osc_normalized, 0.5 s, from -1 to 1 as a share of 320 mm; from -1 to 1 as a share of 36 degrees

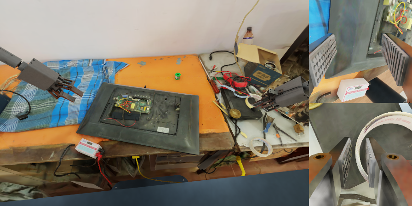R 428 -537 57, 22 36 -91, 87 -50 1, 16. L 511 297 129, -6 -59 -81, -3 -81 59, 51. Base. Head -6 53. Camera 61 -5 634, 60 -6 -80, -10 -100 1

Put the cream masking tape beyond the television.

[0.000, 0.000, 0.000, 0.000, 0.000, 0.000, 1.00, 0.000, 0.000, 0.000, 0.000, 0.000, 0.000, -0.33, 0.000, 0.000, 0.000, 0.000, 0.000]
